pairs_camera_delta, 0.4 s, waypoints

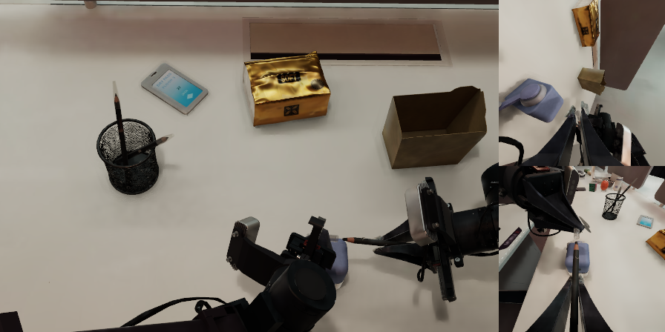R 187 112 817, -90 22 38, 0 -86 51, 7. L 96 97 789, 40 -47 79, 21 -79 -58, 9. Camera 866, 3 -50 -87

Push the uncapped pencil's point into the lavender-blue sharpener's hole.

R: position x=+10 y=+2 z=+0 rotation rx=-0.3 ry=-0.3 rz=-0.1 grip=-7 | L: position x=-4 y=+1 z=+0 rotation rx=-0.3 ry=-0.1 rz=+0.7 grip=-9
